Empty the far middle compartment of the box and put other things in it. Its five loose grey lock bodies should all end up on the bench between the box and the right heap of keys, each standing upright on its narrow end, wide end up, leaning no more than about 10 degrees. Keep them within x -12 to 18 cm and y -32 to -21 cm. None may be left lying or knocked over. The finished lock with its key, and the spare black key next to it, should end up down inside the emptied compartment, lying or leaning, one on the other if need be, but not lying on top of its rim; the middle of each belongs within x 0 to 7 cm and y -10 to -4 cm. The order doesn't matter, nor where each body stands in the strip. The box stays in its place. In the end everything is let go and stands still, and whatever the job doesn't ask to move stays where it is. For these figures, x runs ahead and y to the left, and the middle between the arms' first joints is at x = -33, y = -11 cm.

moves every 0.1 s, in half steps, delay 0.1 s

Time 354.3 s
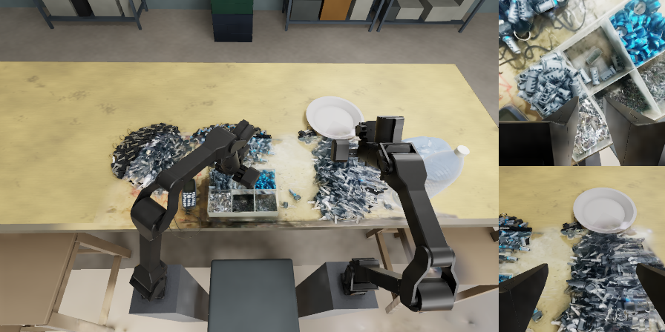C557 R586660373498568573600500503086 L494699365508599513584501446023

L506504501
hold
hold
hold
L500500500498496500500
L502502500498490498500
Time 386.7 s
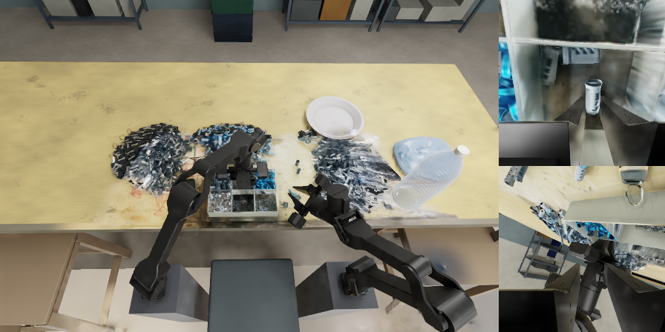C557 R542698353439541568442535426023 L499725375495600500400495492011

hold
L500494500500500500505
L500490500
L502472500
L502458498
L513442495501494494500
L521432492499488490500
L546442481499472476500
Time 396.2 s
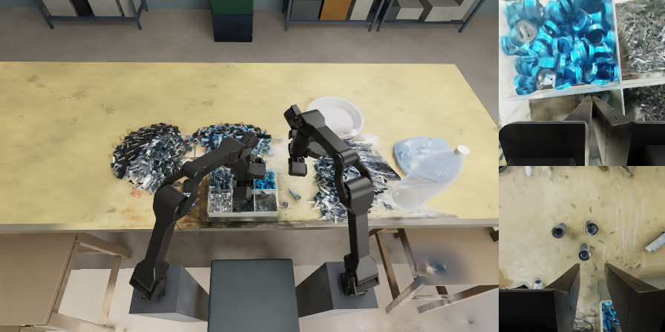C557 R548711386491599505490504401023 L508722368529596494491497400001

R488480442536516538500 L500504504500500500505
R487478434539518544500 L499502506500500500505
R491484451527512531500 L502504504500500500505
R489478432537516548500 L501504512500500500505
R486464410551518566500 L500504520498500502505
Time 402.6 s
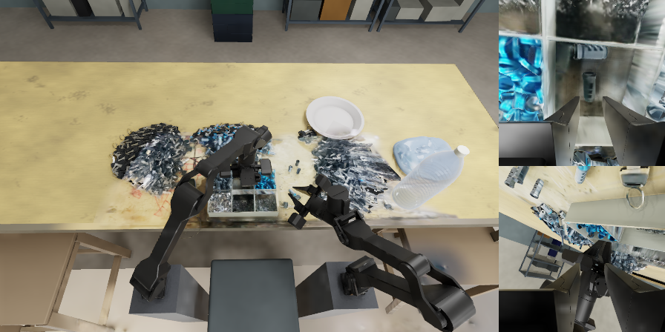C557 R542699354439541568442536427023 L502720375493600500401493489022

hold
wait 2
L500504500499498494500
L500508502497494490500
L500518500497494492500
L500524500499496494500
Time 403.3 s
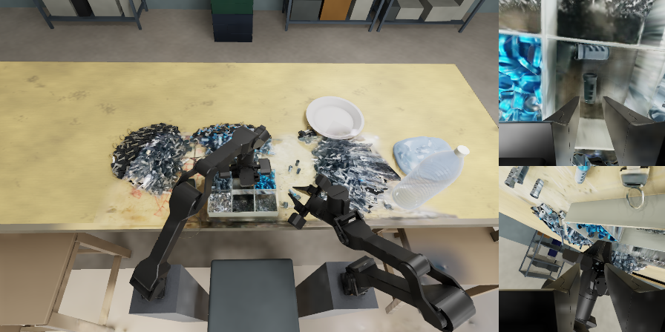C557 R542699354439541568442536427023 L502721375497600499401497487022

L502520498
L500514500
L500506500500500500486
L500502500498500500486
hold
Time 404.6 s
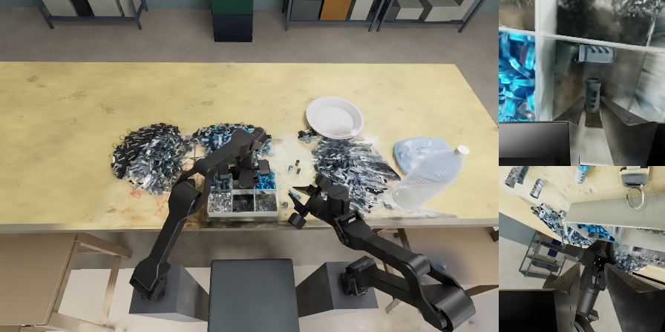C557 R542699354439541568442536427023 L502723375499600498401499485011

L511442495503496494500
L517434490503490490500
L545446479501474476500
L564460469496460465500
L581474460488450459500
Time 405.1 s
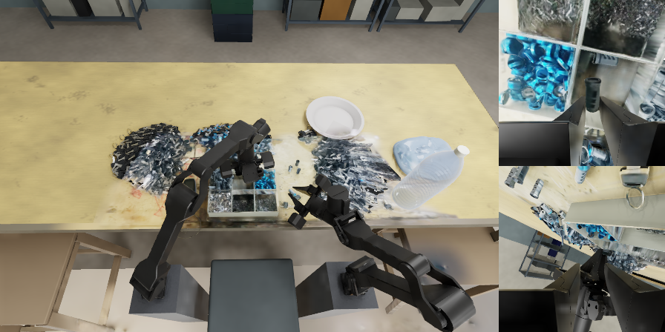C557 R542699354439541568442536427023 L507710373510600499404509473011

L587476459485446454500
L591476457481448456500
L589478457478454457500
L577482462483466470500
L566484469488476479500
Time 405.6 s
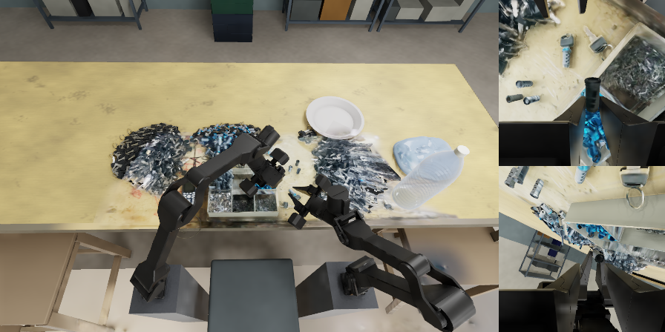C557 R542699354439541568442536427023 L529705363544590498433532433011

L540488482495490489500
L519492492
L506494499
hold
hold
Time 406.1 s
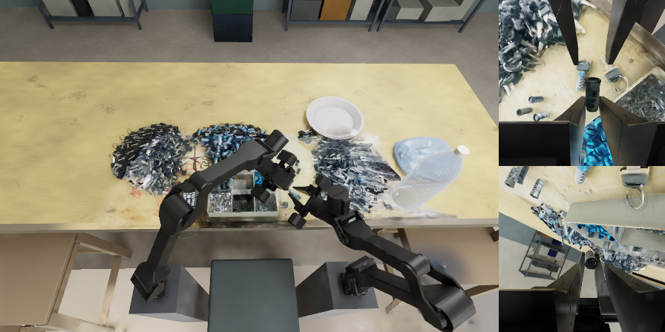C557 R542699354439541568442536427023 L537703359550587499440534428011

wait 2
R500502502
R498500502
R491502507
R484504514
R484508518
R484510520
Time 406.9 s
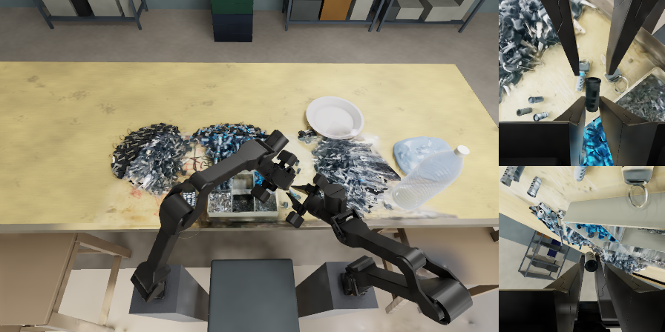C557 R540700355439541568442536427023 L537703359550587499440534428011

R488506515
R493504507
R498502504500500500485
R498502502500500498485
R500500502500500500495
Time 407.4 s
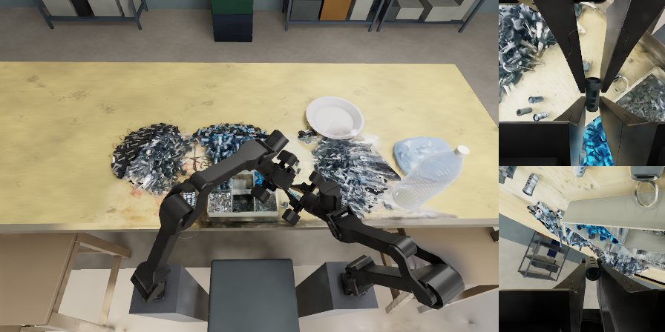C557 R538701358439541568442536427013 L536703359550587499440534428011

hold
hold
hold
R498500500500500500505
hold
hold
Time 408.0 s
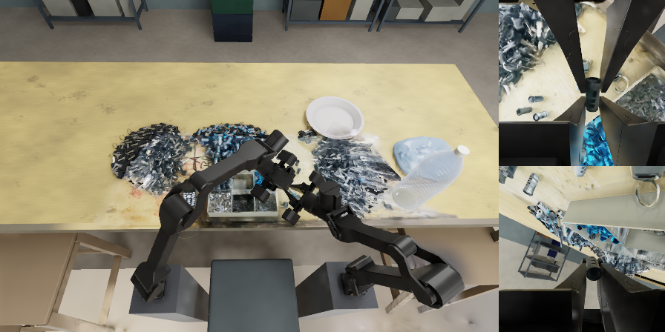C557 R538701358439541568442536427012 L536703359550587499440534427011

hold
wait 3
L500500500500500500512
L500500500500500500512
L492498501500502502508
L483492504502504504500
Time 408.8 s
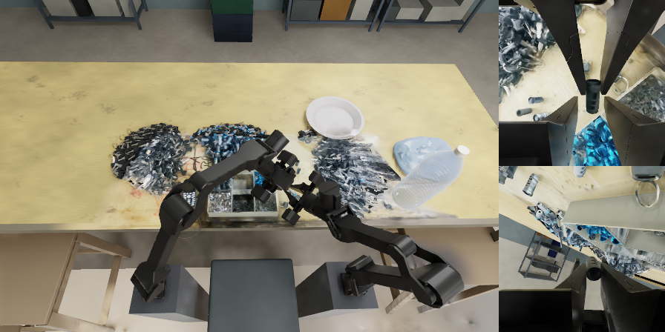C557 R538701358439541568442536427012 L537703359550587499440533428024

L450488515509518513500
L421484524514532524500
R502500502498500498500 L402514536516550536512
R504502504497498494500 L397546539515562544512
R514508516486496478500 L401562540509566545500
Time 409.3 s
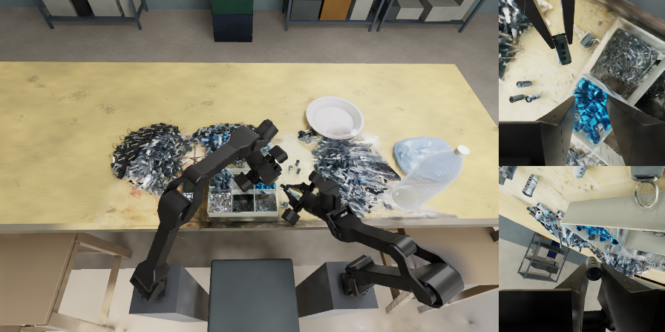C557 R538701358440542568442536426012 L521703365533594495418526450033

R523512527476494463500 L403560538503566545500
R532518538465488448500 L431542529501548532500
R539524544456484437500 L451528521500534520500
R543522547453480435500 L477512510499514508500
R545522545449480436500 L492504503500506504500
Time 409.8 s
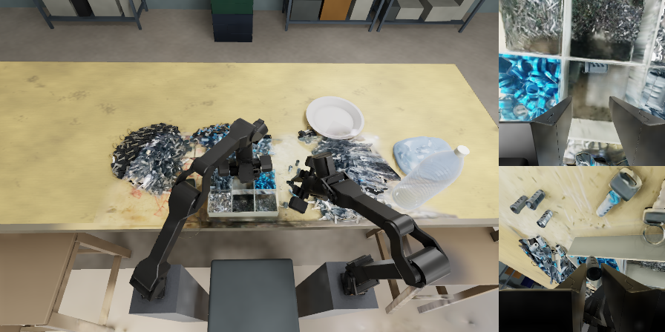C557 R545705366457578545464531412012 L503713372504599489400503491035

R545522545448478440500
R543520545448476442500
R536518536457480455500
R527518525465484466500
R514524516482492482500
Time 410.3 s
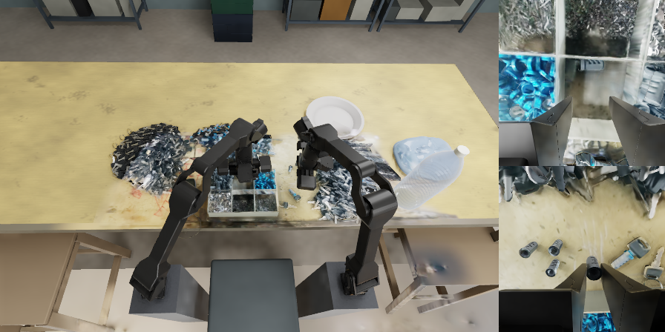C557 R555711376496600502492502400012 L503714372503599489400502492035

R506528505493496493500
R502536502
R502538500
R502536498
R500530498
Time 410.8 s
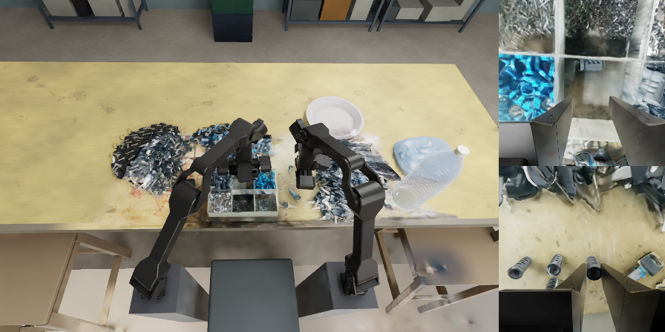C557 R556719377501600496494496400012 L503714372503599489400502492035

R500516500
R502508500
R502506498
R502504500
hold
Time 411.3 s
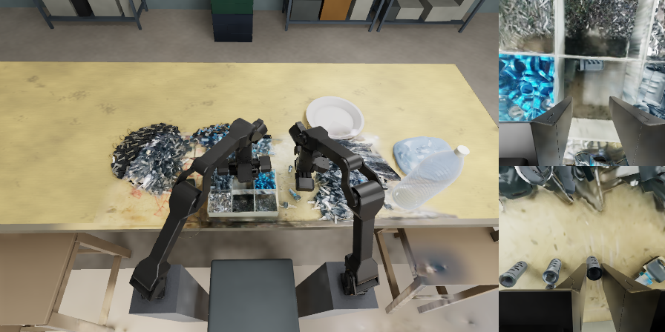C557 R556721377501600497494497400012 L503714372503599489400502492035

R502504498
hold
R502504498
R500504498
R502504498
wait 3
R500504498
R502504498498500500514 L500500496
R502502498498500500512 L499500488502502500500
R500502500498500500507 L500498478504506500500
L501498468506506503500
R500486502 L501506474504506502500
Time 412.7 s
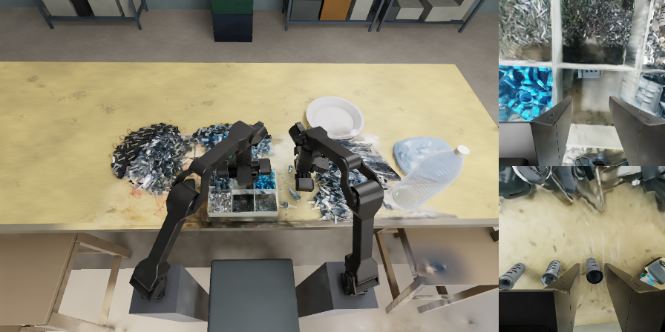C557 R556722377501600496494496400023 L502714369502599490400501494035

R500474500 L500514482
R500458500 L499526492
R500450500 L501534494
R500460500 L500538498
R500478500 L500534498
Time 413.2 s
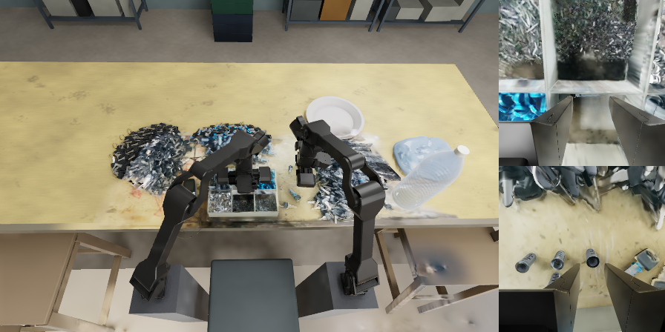C557 R556714377501600496494496400023 L502719365500600491400500496035

R500492500 L502522500
R500494502 L500512500
L500510498500500502489
L498510498500500502489
L496504498
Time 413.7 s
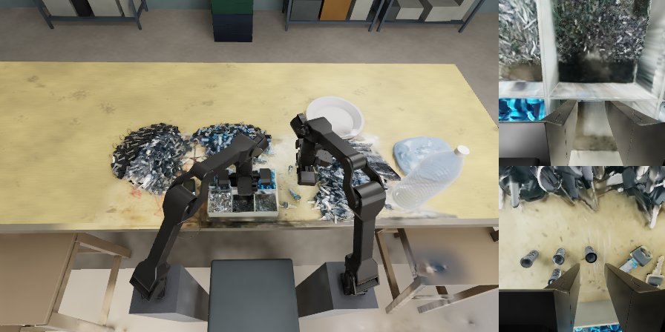C557 R556712377501600496494496400023 L503722365502600492400502496025

L500500500500500500500
L500500500500500500500
hold
hold
L498504498
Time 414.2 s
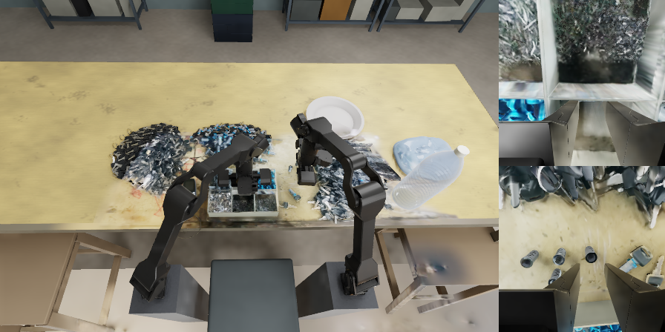C557 R556712378501600496494496400023 L503722365502600492400501496023

L498494500
L500486502
L498470520500500502516
L497458532500500502516
L497462532500500502505
L497474524
L499488512
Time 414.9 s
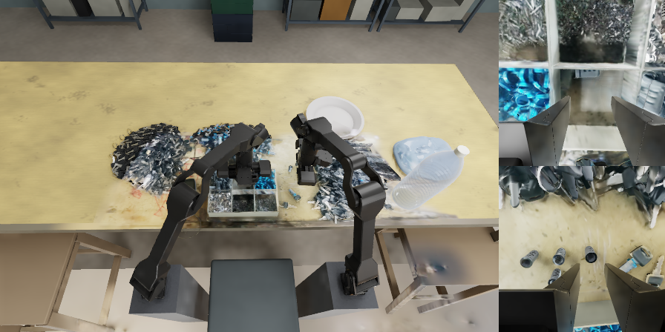C557 R556712378501600496494496400023 L502715370500600491400499496039

L502494504
hold
hold
hold
hold
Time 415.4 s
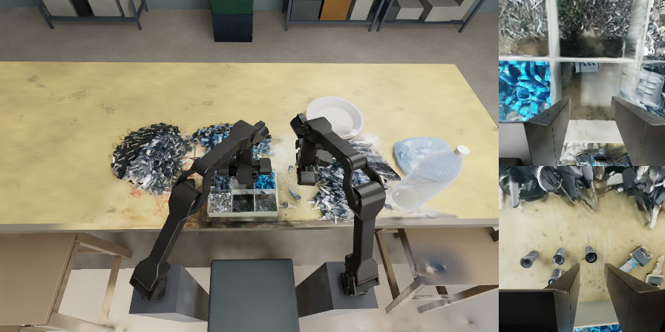C557 R556712377501600496494496400023 L502714371500600491400499496039

L500500496
L499498492
L502500478
L505498470
L503508474
L502516482500502500500
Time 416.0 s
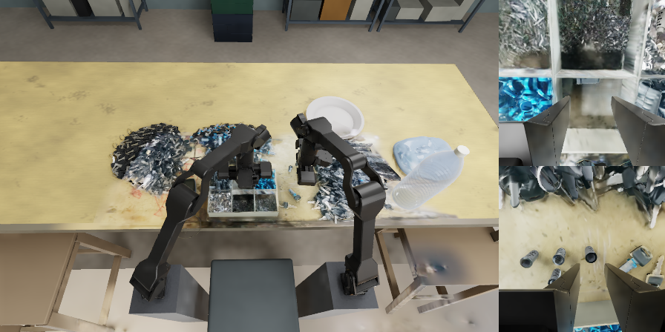C557 R556712377501600496494496400023 L502714367499600491400499497039

L501526490
L502534496
L500536498
L500534498
L500522498
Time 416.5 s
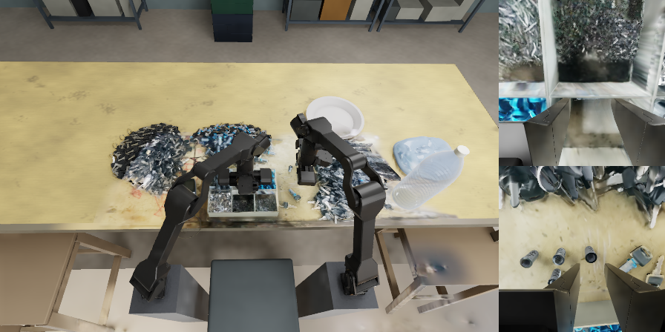C557 R556712377501600496494496400023 L503721365499600492400499497039

L500510500
L500504500500500498485
L500502500500500498485
L500500500500500500495
hold
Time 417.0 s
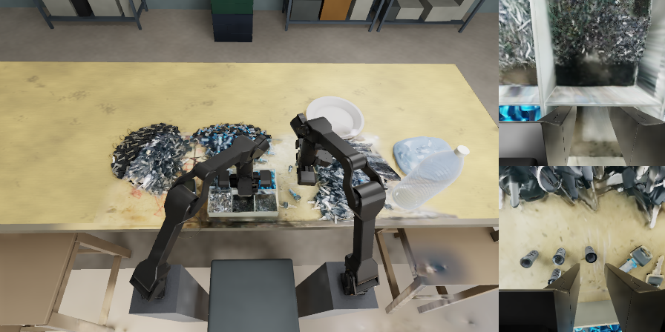C557 R556712377501600496494496400023 L503723365500600492400500497028

hold
L500500500500500500506
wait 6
R498498496506502505500 L500496502500490500500
R493498491509504507500 L499492506500480500500
R483486472527512527500 L497492514504448504500
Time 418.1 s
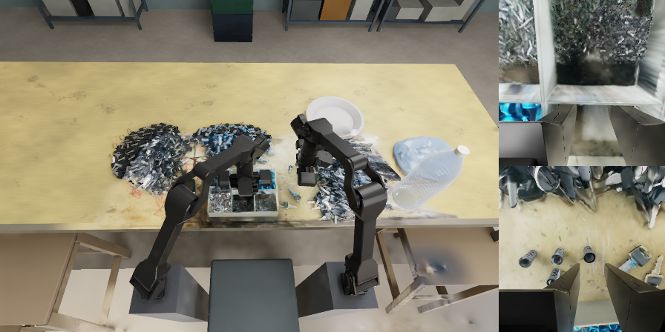C557 R556712377499600498493498400023 L503723365500600492400500493028

R474474457546520543500 L494496519505420507500
R462466442558524563500 L496500522506400505500
R459460435563526573500 L493498523506396503500
R459458431562526579500 L493502523506402503500
R459458431560522579500 L494506521506408503500
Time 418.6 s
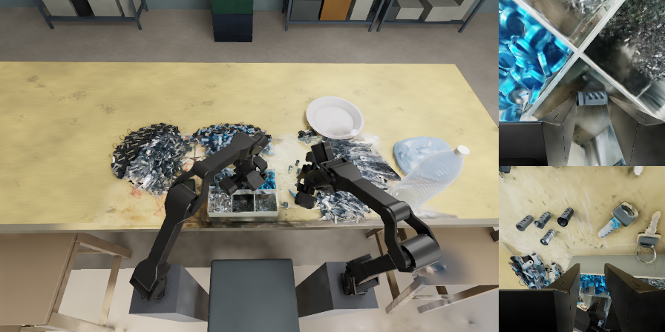C557 R548705364460581542467530410023 L501722370499600496431496428028

R468466442545516565500 L497506514504440502500
R477472455535510552500 L499502508504470500500
R488478481521504528500 L500500504502492500514
R495492491509502511500 L500500500500498500509
R500496500
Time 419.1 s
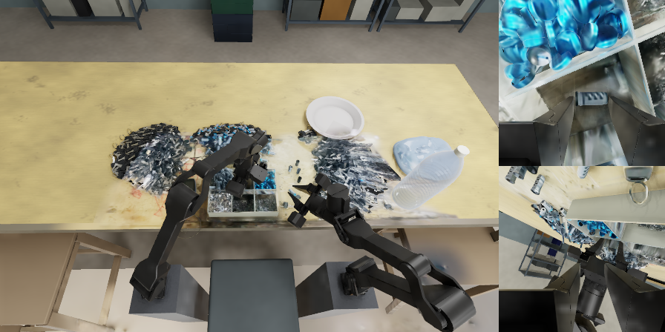C557 R542698354439541568442536427023 L501723372498600499462498408037

hold
L500492500
L500484500
L500480500500486500500
L500480500500472500500
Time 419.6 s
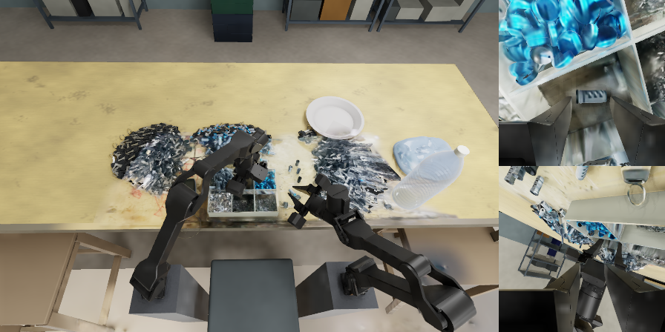C557 R542698354439541568443536427023 L501721372498600499463498407037

L502486498500440500500
L502496496498414502500
L501500494500398502485
L499500494500394504485
L500500496500394504500
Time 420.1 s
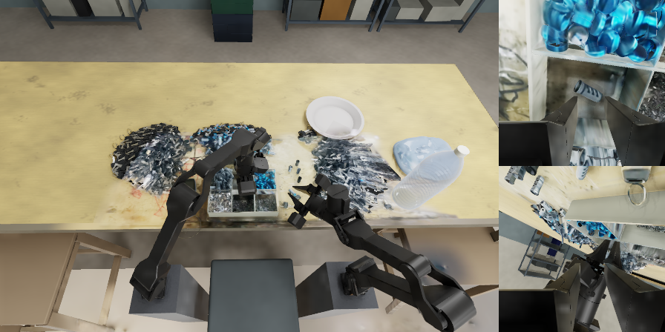C557 R542698354439540568443536427023 L501719372496600497525498403022

L503500494500394504500
L503500494502400504500
L501500494502404504500
L500498498502434504500
L500498500502462502500
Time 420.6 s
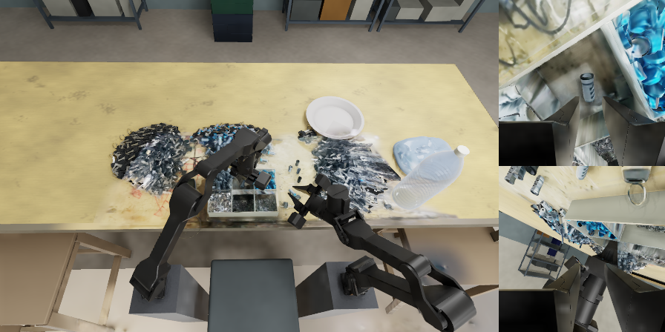C557 R542698354439540568443536427023 L501719370493600494590504456022

L502500500500488500500
hold
hold
hold
L500504498
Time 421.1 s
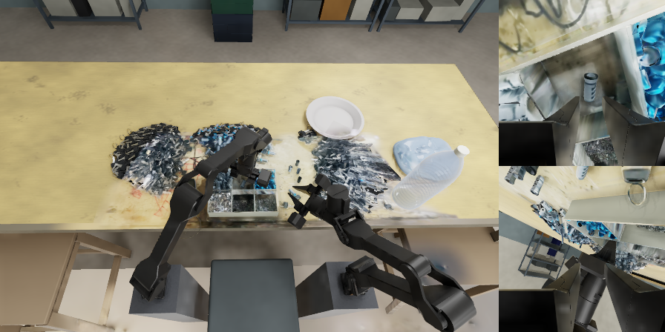C557 R542698354439540568443536427023 L501719370493600494594505466022

L500506498500498498500
L498518498
L498526500
L498524500
L498516500
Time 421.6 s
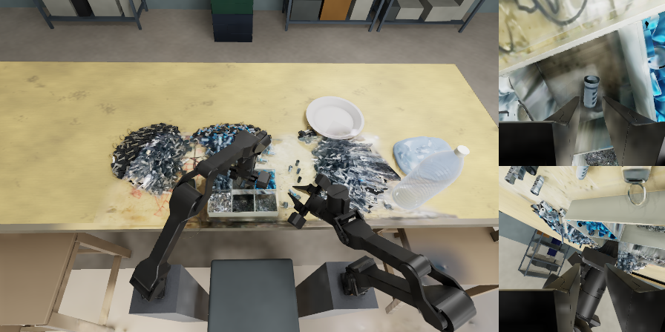C557 R542698354439540568443536427023 L501723370494600494594504466022

L500508498500500498486
L498504498498500498486
hold
hold
hold
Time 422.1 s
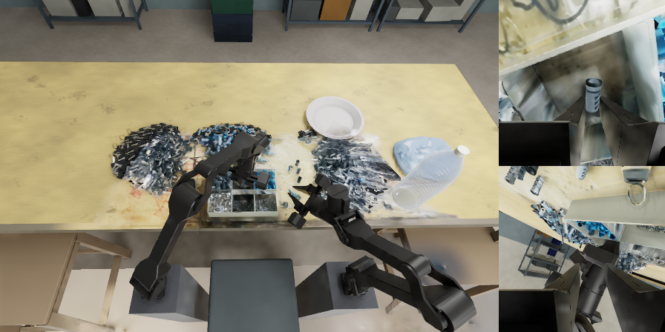C557 R542698354439540568443536427023 L500724370495600494594503467011

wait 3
L500494500
L502488500
L502470502
L500454504
L502442504503514494500
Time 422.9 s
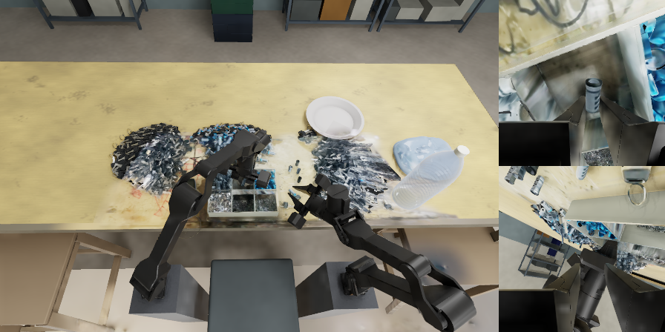C557 R542698354439540568443536427023 L501720370495600494594503467011

L502438504503526490500
L506458503504556482500
L508478501507578475500
L525492491511596471500
L542490486515600469500
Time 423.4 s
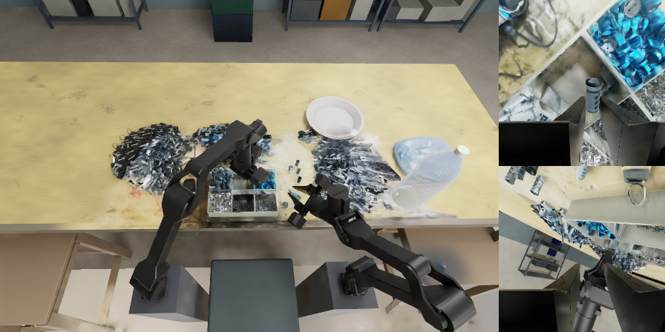C557 R542698354439540568443536427023 L502711371508600496571492430011

L563484479521602470500
L573482476525600471500
L577482474531598471500
L577482474535598472500
L575484474541592472500
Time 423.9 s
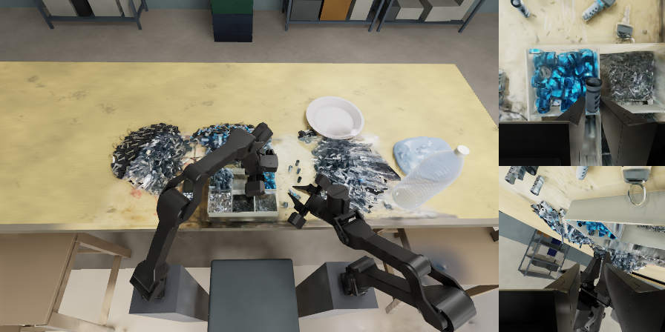C557 R542698354439540568443536427023 L519707365532595497490500400011

L575482472543586472500
L567484477534564480500
L556486480524544486500
L536490488513520493500
L519494494504508496500
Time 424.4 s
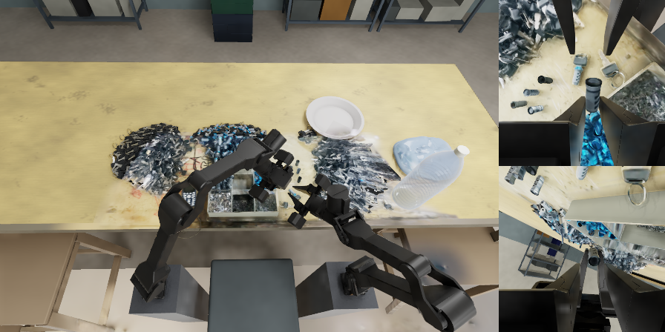C557 R542698354439540568443536427023 L535704360549587499441532426011

L506498499
hold
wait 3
R498500502
R493504507
R487508511
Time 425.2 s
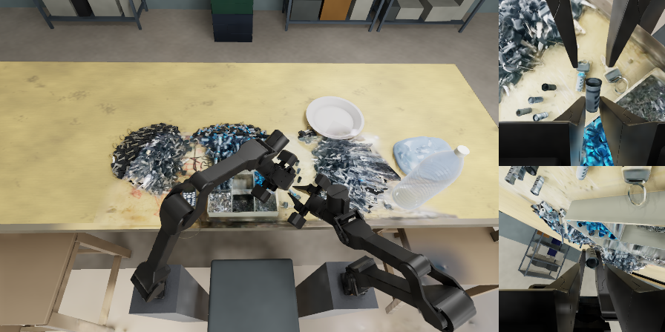C557 R541698354439541568443536427023 L537703359550587499440533427011

R484508516
R484508518
R488506515
R493504509
R498502504500500502485
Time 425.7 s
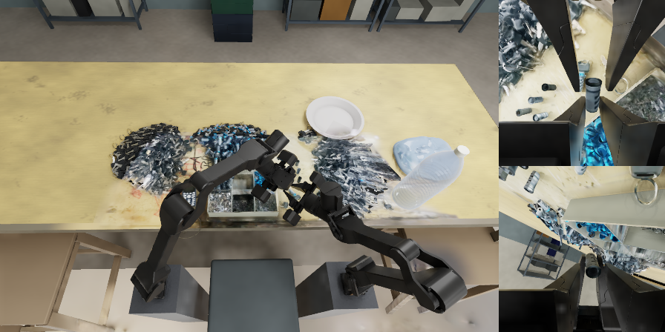C557 R538700357439541568443537427023 L537703359550587499440533427011

R498500502500500502485
R500502500500500500495
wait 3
R500502500498500500505
hold
hold
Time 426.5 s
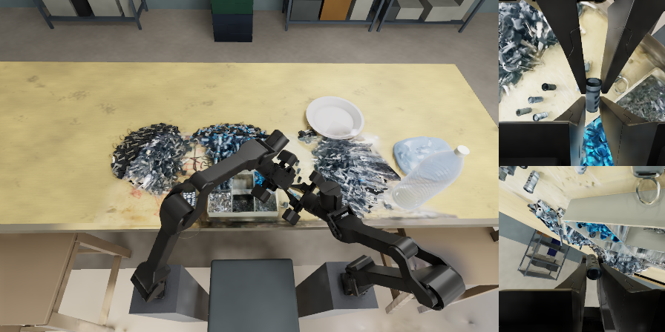C557 R538700358439540568442536427012 L537703359550587499440533427011

hold
hold
L500500500500500500512
L500502500500500500512
L492494501500498500508
L484488502500494502500
